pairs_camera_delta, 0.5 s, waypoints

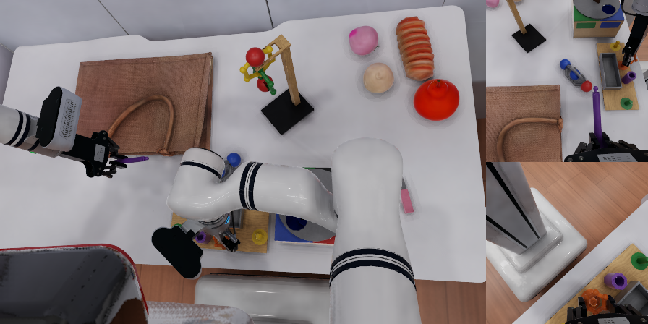R -43 158 792, 5 43 90, -73 -61 33, 35. L -249 -1 774, 54 24 80, -5 97 -25, 9. Camera 831, -22 -25 -94

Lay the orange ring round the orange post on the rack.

R: position x=+1 y=+5 z=+14 rotation rx=+0.2 ry=+0.4 rz=-0.5 grip=-35 | L: position x=+0 y=+0 z=+0 rotation rx=+0.0 ry=+0.0 rz=+0.1 grip=-9
